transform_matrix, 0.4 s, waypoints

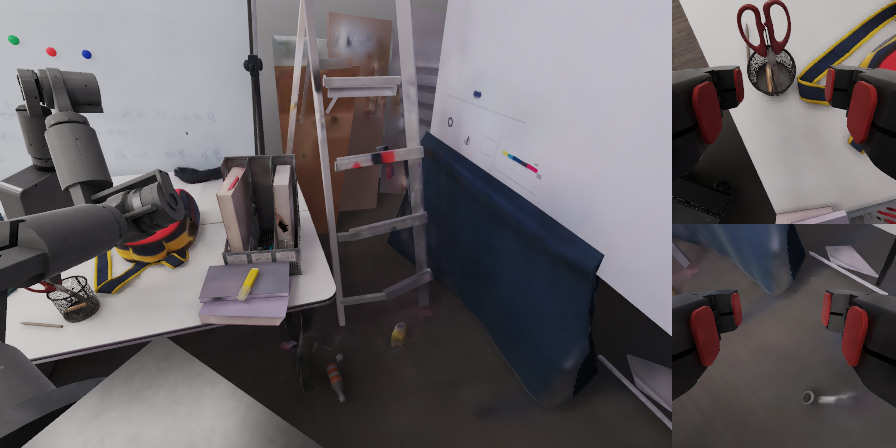R 713 -413 -215, 76 -1 -65, -1 -100 0, 106. L 304 932 187, -10 34 -93, 94 34 2, 106. Base. Head 31 35. Camera 123 27 731, 70 42 -57, 51 -86 0
right matrix: 0.647 -0.012 0.763 0.713 -0.006 -1.000 -0.010 -0.413 0.763 0.002 -0.647 -0.215; gripper: 0.106
left matrix: -0.330 0.939 -0.101 0.304 0.875 0.344 0.340 0.932 0.354 0.024 -0.935 0.187; gripper: 0.106
base: 0.000 0.000 0.000
head: 0.542 0.617

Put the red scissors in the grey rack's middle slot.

right matrix: 0.644 -0.011 0.765 0.713 -0.011 -1.000 -0.005 -0.414 0.765 -0.005 -0.644 -0.215
left matrix: -0.499 0.848 -0.177 0.248 0.780 0.529 0.334 0.983 0.377 0.029 -0.926 0.189
base: 0.000 0.000 0.004
head: 0.540 0.618
